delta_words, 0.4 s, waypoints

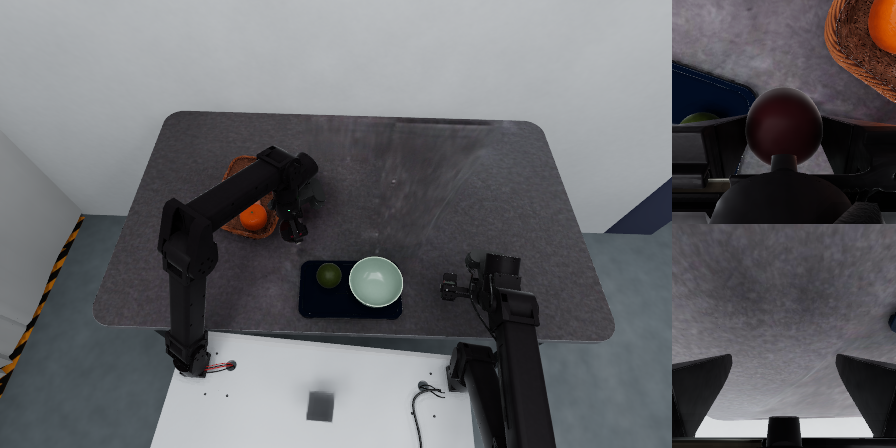R 331 828 340, 8 86 51, -99 0 15, 88. L -106 826 495, 1 100 -4, -32 4 95, 56. Camera 946, 1 85 53, 100 -1 0

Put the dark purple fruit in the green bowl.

R right 0 close 1 L right 141 down 8 near 76 tipaway 2 tipright 3 close 10
